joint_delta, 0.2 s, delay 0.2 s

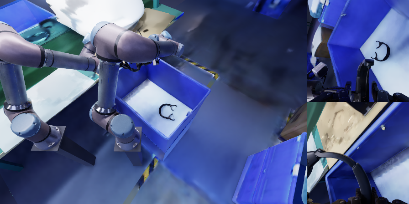R joints 57 -63 95 -91 -60 125, 555 -291 102, -12 65 -75, 21 -72 -66, 21. L joints 48 -62 105 -170 -126 -60, 501 -228 163, -3 -75 -66, -14 65 -74, 39. Camera -303 -409 941, 53 0 -85, 1 -100 0

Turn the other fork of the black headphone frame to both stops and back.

R519530457510513449479 L510505485562438539501
